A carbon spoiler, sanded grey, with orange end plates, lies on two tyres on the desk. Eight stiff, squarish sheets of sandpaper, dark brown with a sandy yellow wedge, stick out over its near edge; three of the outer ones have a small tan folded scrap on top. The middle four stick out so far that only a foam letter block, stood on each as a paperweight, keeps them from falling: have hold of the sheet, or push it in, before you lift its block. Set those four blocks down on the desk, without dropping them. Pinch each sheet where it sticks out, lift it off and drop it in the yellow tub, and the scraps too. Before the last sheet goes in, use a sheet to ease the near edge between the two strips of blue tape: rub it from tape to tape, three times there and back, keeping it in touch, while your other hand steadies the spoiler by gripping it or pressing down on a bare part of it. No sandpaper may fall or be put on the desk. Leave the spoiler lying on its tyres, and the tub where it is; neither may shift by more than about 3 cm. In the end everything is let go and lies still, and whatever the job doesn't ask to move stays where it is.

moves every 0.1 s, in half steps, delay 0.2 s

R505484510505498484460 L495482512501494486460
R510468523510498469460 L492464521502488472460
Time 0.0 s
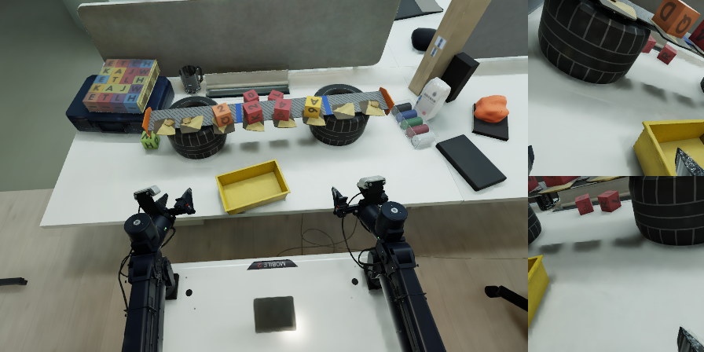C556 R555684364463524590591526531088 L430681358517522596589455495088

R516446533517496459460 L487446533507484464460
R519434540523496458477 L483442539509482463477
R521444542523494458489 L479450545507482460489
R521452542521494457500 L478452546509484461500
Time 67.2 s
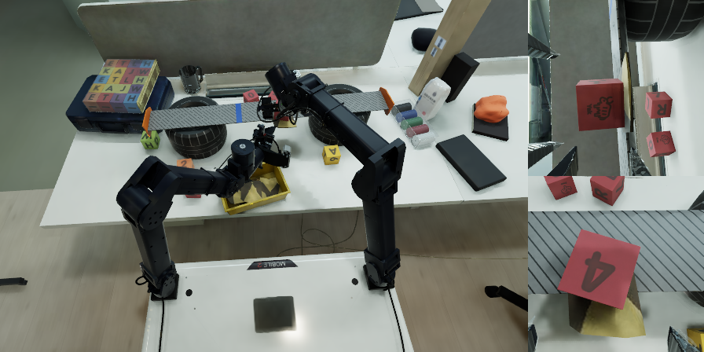C556 R511658417497578562600499507076 L501668404547513587494599488031

R498494502
R502496498
R506496498
R506494498
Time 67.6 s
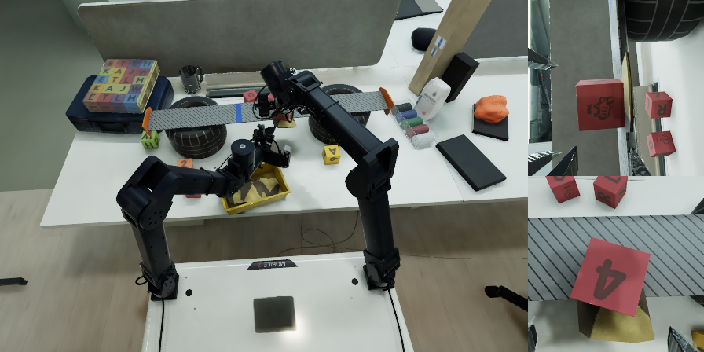C556 R509658418497578562600498506076 L501668404547513587494599488031

R506494498
R504496498
R502498498
hold
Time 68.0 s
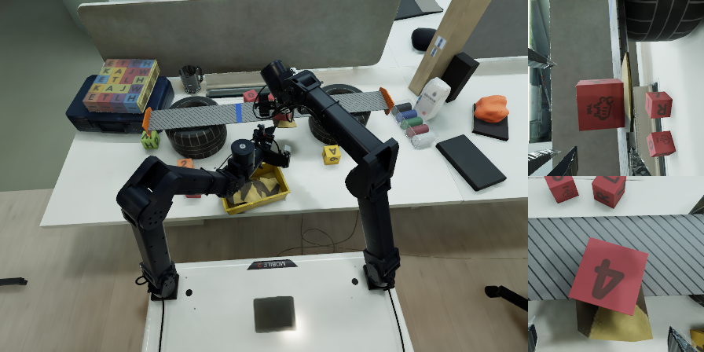C556 R509657418498578562600498505076 L501668404547513587494599488031

hold
hold
R501514518 L507512513
R501530538 L514526525
R499538546 L518528533
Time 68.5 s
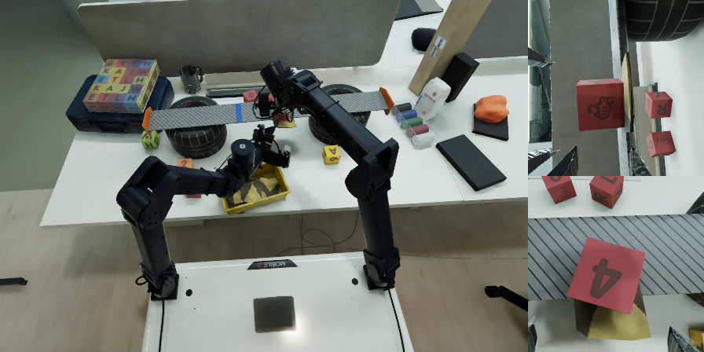C556 R509657418499578562600498505076 L501668405547513587494599489031

R499534542 L516522533
R494516526 L508508523
R492512521 L509504519
R492514521 L513504519
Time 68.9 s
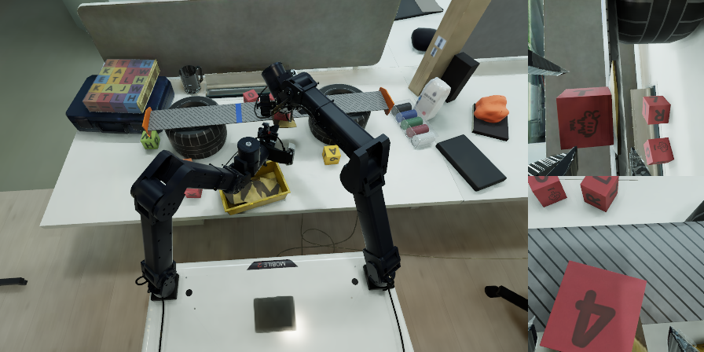C556 R510665426500579562600497503076 L504672411546513588494599489031

R494518522 L513506519
R497514518 L507512515
R497504510 L507510513
R496498506 L507508513
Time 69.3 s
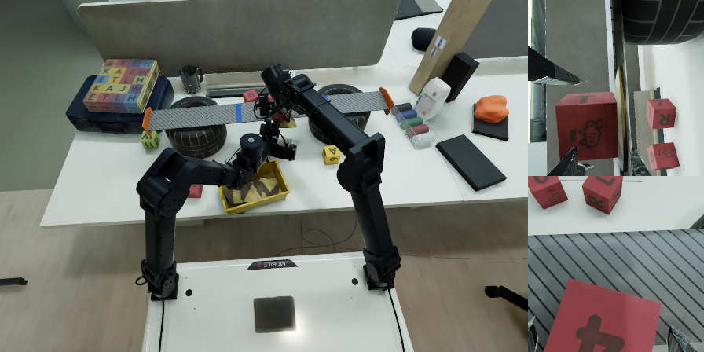C556 R509668429500579562600497504076 L506671414546512588494599490031

R496498504 L509508515
R496498502 L509510515
L507512515
L505510508
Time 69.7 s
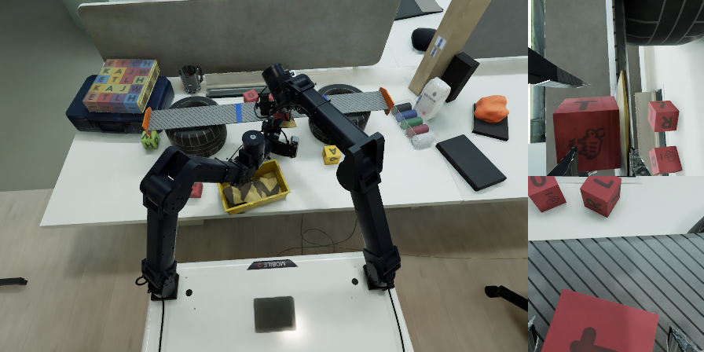C556 R509668429500578562600497504076 L507671417546512588494599490031

L502510504
L502510502
L502510500
L500508500
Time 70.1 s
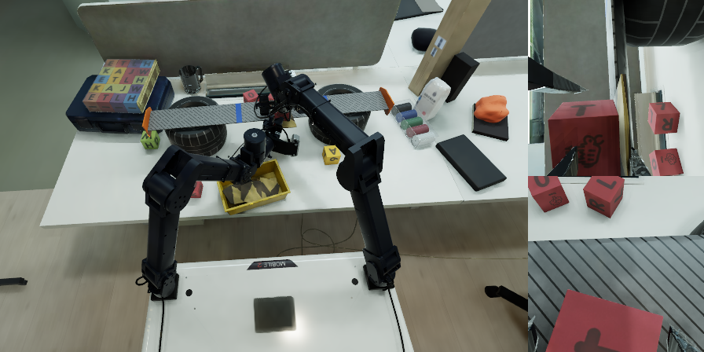C556 R509668430499578562600498505076 L508671418546512588494599489031

L500508500
L500506500
L500504500
hold
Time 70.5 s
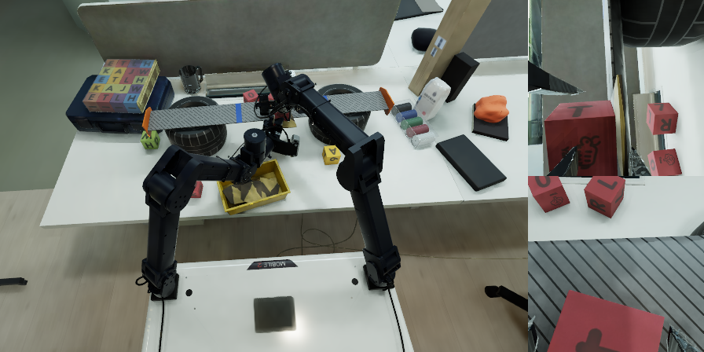C556 R509668430499578562600498505076 L508672418547513588494599489031

hold
hold
R500500500500500500460 L500502500500500500469
R500500500500500500460 L500500500500500500469
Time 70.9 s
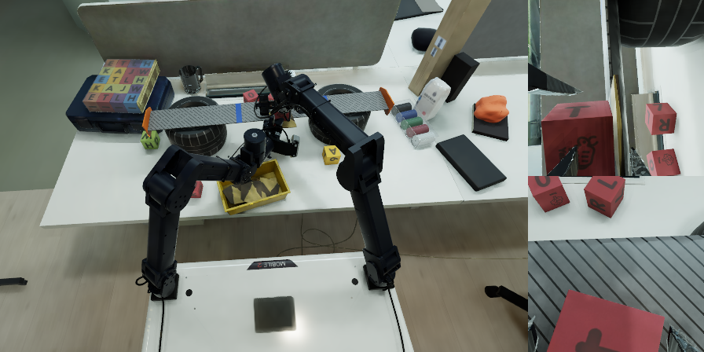C556 R509668430499578562600498505076 L508672418547513587494599488031

R500500500500500500468 L500500500500500500482
R500500498500500500486
R500500498500500500486
R502500498500500500486
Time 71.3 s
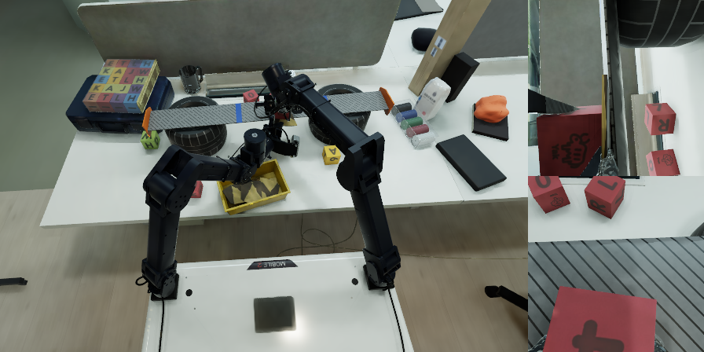C556 R509668430499578562600498505045 L508672418547513587493599488000

hold
hold
R500496498
R500490496
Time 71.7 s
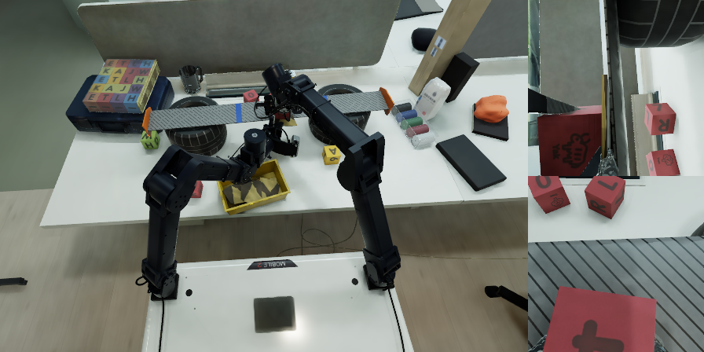C556 R509668430498578563600498505045 L508672418547513587493599488000

R509478493
R513468493 L500498500
R527462488502496500490 L494492496
R539456485504494502490 L488488493500502500500
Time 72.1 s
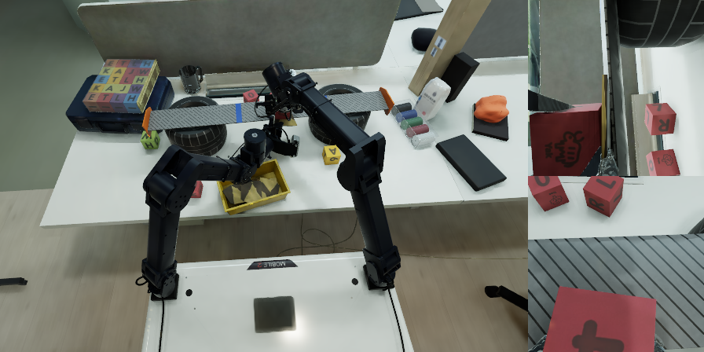C556 R510666428499579561600497505045 L508672418547513587493599488000

R552468482506494502490 L475484490504504500500
R552484478506492502490 L465482487506506500500
R548502472506490502490 L451480488510508501500
R542510469508490503490 L445478490512510499500
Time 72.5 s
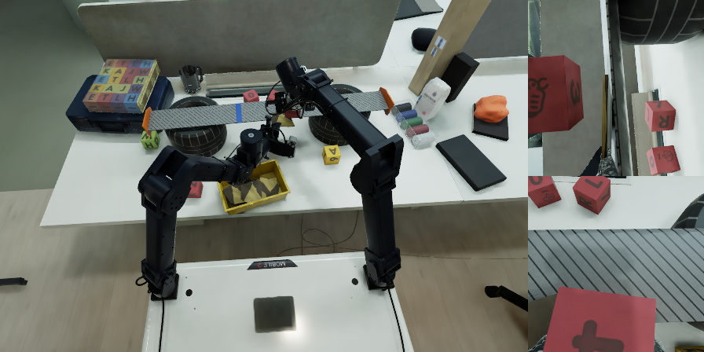C556 R520661424497579561600497508045 L504671416548514587492599489000

R534518469510490503490 L440482493512510499500
R531524466510490503490 L442484494512510499500
R525530466508492505490 L442484496514512499500
R521532467508492505490 L442484496514514499500
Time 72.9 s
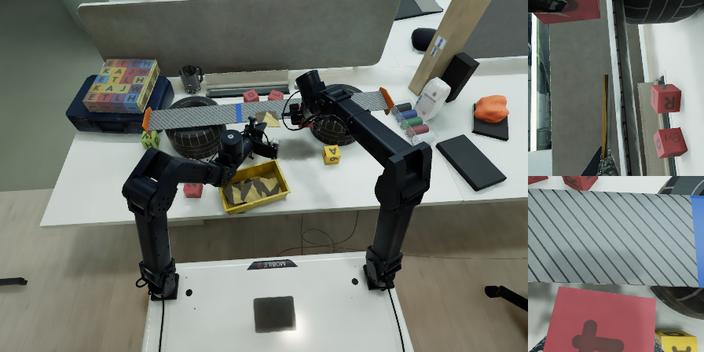C556 R528667415493578562599497514045 L491670415552510585491599494000

R518536469508492505490 L440484495514512501500
R514536469508490503490 L440484495514512501500
R510538471508490503490 L442486496514512501500
R508540471508492503490 L442488494514512501500
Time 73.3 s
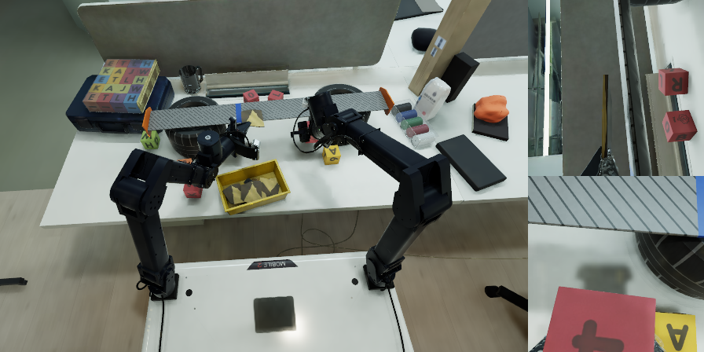C556 R533676407489577563598498519045 L479669415557504582490600501000

R506542472508492503490 L442488494512512501500
R504542474508492505490 L442490496512512501500
R500544476508492505490 L444490494512512501500
R498546478508492503490 L444494494512512501500
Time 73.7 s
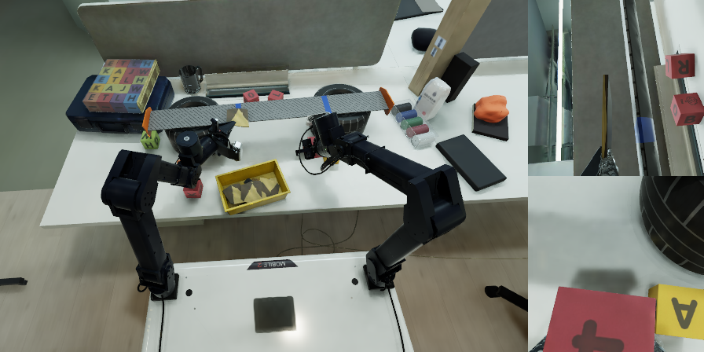C556 R536685399486576563597498524045 L467668415562500579490599508000

R493546483508492503490 L468500496508510501500
R489540489508492503490 L492502495504506500500
R488524495508494505490 L506500494
R490522501506496504490 L504500496
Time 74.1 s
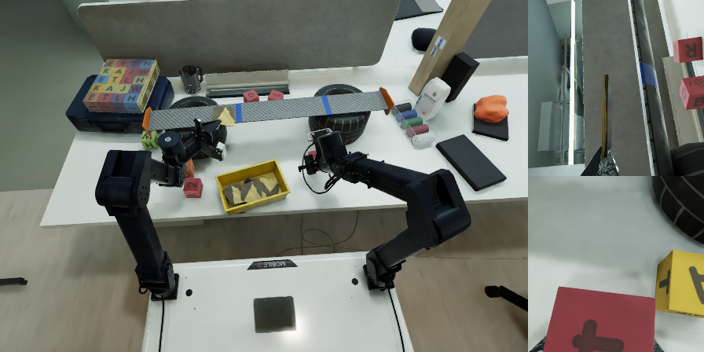C556 R537695394483575564596498528045 L459667415565496576490599514000

R490522501506498502490 L504502498
R490524501 L504502498
R492516503
R496512506
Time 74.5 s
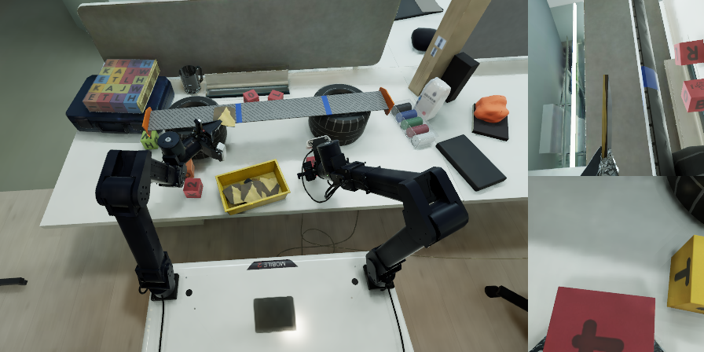C556 R536700393481573565596499530045 L459666415565495575490598514000

R498512506
R498514504
R498514504
R498514504
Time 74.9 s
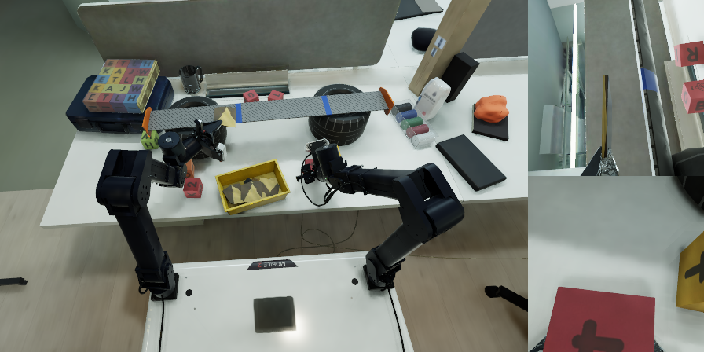C556 R535703393480573565595499530045 L459667414566495575490598515000

R498508506
R498502506
R498500506
R498500504
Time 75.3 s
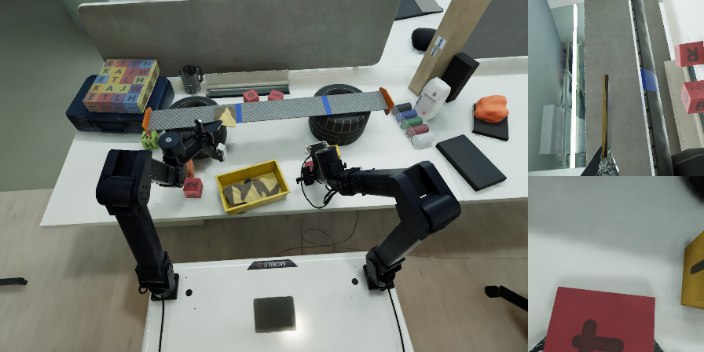C556 R535705393480573566595499530045 L459667414566495575490598515000

R498500504
hold
hold
hold
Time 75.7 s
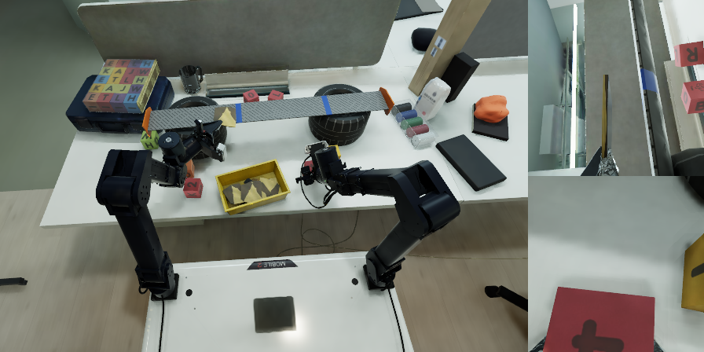C556 R535705393480572566595499530045 L459667414566495575490598515000

hold
R500500500500498500521
R500500500500498500521
R500500500500498500515
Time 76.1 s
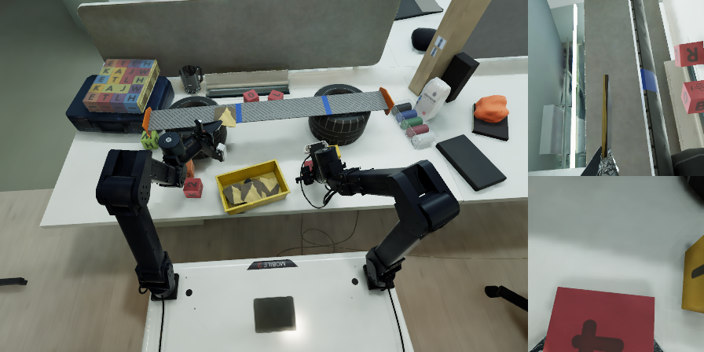C556 R535705393480572566595499530049 L459667414566495575490598515000

hold
hold
hold
hold
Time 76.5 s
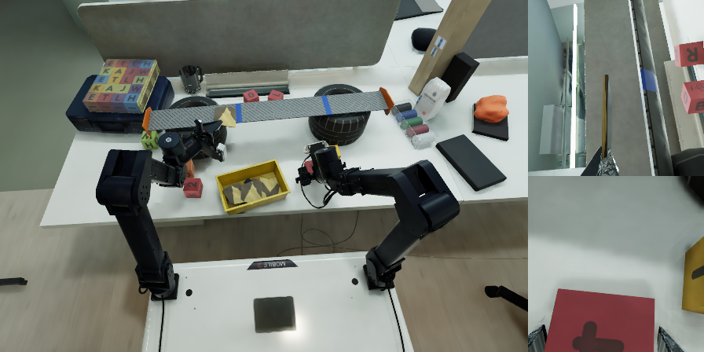C556 R535705393480572566595498530064 L459667414566495575490598515000

R500492498
R502486496
R505470490500502502500
R507458488
